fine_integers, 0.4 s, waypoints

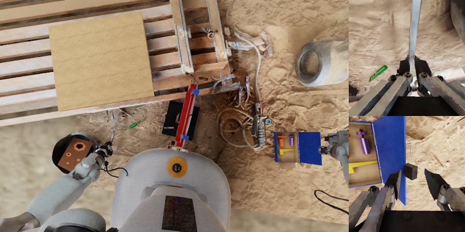R 282 -740 156, 4 -31 -95, 12 -94 31, 41. L 160 382 64, 41 0 -91, 11 99 5, 10. Camera 258 37 1233, 8 1 -100, 13 -99 0
28151,-74008,15574,28194,1787,289,4053,16015,38233,6438,1665,27198,343,982

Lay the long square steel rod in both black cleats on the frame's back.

28150,-74015,15569,28190,1791,283,4070,17571,35066,16475,2581,27653,-5403,0
